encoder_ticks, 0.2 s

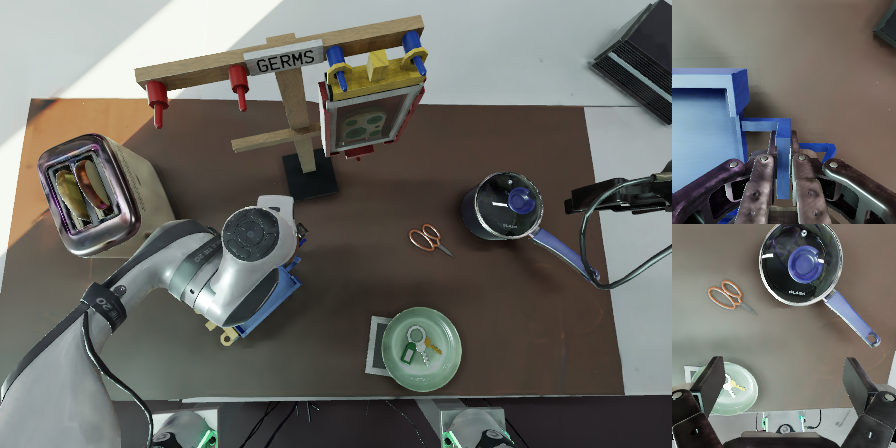R joints 2 -1 1 -88 -3 89 4, 555 -386 369, 1 -5 -100, -1 -100 5, 89. L joints -16 14 -19 -115 7 129 -78, 513 109 67, 0 2 -100, 68 -73 -1, 12. Camera 470 4 763, 15 -2 -99, 0 -100 2
2065,2039,2055,1041,2009,3060,2095,89,1867,2202,1828,739,2128,3511,1156,12

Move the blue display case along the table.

2065,2039,2055,1041,2009,3060,2095,89,1842,2226,1813,771,2140,3500,1157,0
